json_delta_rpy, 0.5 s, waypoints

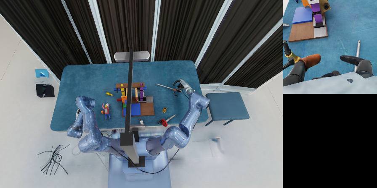R 495 -338 149, 4 84 -55, 99 -11 -8, 37, tips 2 99 115, -9 130 136, -13 79 74, -29 85 66, -47 88 59. L 361 392 206, 88 -32 34, 46 47 -75, 28, tips -2 102 113, 14 129 134, 23 76 91, 36 82 75, 55 87 71. Camera -157 -29 1265, 47 -2 -88, -5 -100 -1

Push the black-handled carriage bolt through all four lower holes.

{"right": {"position": {"x": 25.5, "y": -109.5, "z": -99.1}, "rotation": {"roll": -26.0, "pitch": 1.1, "yaw": -15.0}, "thumb": {"thumb_x": 0.1, "thumb_y": 0.5, "thumb_z": -0.8}, "ring": {"ring_x": 0.1, "ring_y": 0.0, "ring_z": -0.2}, "little": {"little_x": 0.0, "little_y": 0.0, "little_z": -0.1}}, "left": {"position": {"x": 0.6, "y": -1.8, "z": 0.6}, "rotation": {"roll": -0.1, "pitch": -0.2, "yaw": -0.2}, "grip": 0.34, "thumb": {"thumb_x": -0.2, "thumb_y": 0.4, "thumb_z": -0.8}, "index": {"index_x": 0.0, "index_y": -0.1, "index_z": 0.0}, "ring": {"ring_x": 0.0, "ring_y": 0.0, "ring_z": 0.1}}}
